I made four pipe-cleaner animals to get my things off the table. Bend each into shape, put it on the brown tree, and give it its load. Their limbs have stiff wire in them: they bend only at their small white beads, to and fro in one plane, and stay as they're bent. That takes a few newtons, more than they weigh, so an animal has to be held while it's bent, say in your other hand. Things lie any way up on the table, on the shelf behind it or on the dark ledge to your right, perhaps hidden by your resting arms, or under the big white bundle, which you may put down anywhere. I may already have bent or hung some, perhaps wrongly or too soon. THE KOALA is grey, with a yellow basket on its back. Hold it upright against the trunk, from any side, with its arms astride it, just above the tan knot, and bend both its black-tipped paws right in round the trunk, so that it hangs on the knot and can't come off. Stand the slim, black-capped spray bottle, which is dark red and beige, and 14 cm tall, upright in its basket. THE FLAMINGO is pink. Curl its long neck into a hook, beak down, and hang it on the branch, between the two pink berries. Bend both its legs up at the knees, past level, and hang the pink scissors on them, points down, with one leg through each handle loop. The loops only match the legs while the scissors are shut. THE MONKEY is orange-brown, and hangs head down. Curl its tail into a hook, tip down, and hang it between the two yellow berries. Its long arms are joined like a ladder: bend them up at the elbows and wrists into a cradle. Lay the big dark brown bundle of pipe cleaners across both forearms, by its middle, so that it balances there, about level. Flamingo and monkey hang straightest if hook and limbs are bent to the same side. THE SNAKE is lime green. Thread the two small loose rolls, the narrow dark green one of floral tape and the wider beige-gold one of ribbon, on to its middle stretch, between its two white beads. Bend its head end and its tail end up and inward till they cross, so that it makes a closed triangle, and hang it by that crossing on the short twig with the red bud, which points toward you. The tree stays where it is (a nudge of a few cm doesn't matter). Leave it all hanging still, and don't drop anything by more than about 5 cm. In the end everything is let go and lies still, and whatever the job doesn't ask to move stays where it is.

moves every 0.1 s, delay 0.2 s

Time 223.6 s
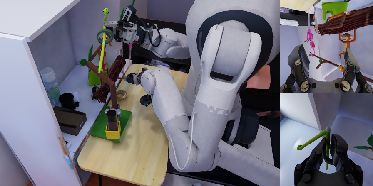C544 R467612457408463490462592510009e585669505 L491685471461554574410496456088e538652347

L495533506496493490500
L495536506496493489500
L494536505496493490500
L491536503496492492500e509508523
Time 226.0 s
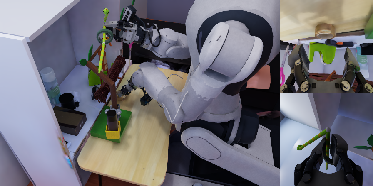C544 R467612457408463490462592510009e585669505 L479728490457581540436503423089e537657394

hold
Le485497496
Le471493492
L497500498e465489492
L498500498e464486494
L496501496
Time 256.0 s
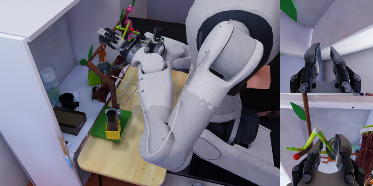C544 R488664520418495557496600503024e618666495 L463616455420476555480424438020e517637341

hold
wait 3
R510501493
R520502485
R525503480
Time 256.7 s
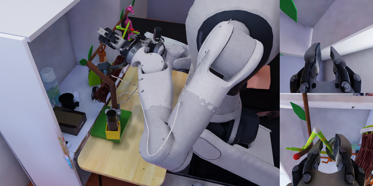C544 R489664520418495557496600503024e619665495 L463616455420476555480424438020e517637341

R526503480
R526503481
R526503481
R519503494498500499540e518489495 L510508492499502501540
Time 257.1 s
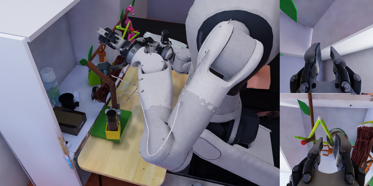C544 R498665513418494558495600503024e627662493 L463616455420476555480424438020e518637340

R512504507498500499540e513491499 L520515484499503503540
R507501512499500500540 L519517484498503502540
R507501512499500499535 L519518485498503501539
R507501512498500499523 L520516484498503502527
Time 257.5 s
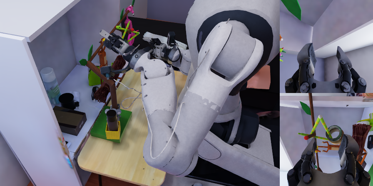C544 R505666512418496557496600501061e633658493 L468619451422474557480424439057e520635336

R506501511499500499511 L519518485498503501513
R504500506 L511510491
R503500505 L508508493499502500500
R503501506499500500500 L509507492
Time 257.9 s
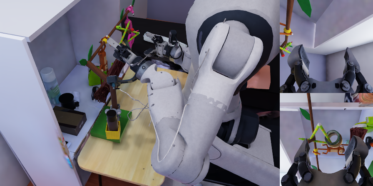C544 R507667516418498557498600500090e636656495 L475624446425473561480422441089e525632329

R503500506 L509509492499501501500e513498491
R503500504 L509507494e513500493
R502500503 L505506494499501500500
R502500503 L504505494
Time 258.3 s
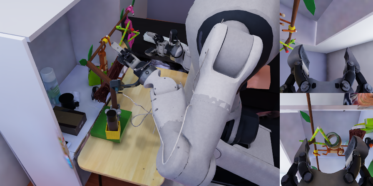C544 R508667518418499558498600499090e637655496 L478627444427472563479422441089e527630326

R502500503499500500500 L504504495499501501500
R502500503 L505504496e510501495
R502500503 L505505496e512501495
R501499502 L502503496
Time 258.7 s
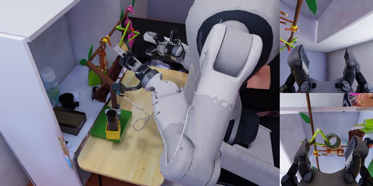C544 R509667519418499558498600498090e638655497 L480629442428472564479421442089e529629324

L500501498
hold
hold
hold
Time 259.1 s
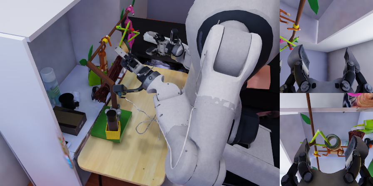C544 R509667520418499558498600498090e638655497 L481630441428472564479421443089e532630324

hold
hold
hold
hold
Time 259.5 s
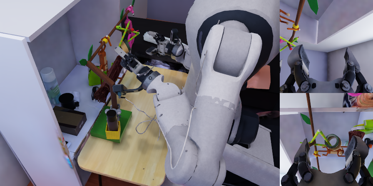C544 R509667520418499558498600498090e638655497 L481630441428472564479421442089e532630324

hold
hold
hold
hold
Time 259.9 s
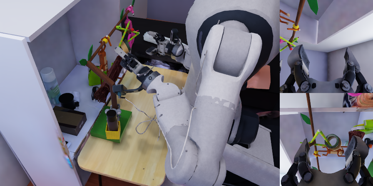C544 R509667520418499558498600498090e638655497 L481630441428472564479421443089e532630324

hold
hold
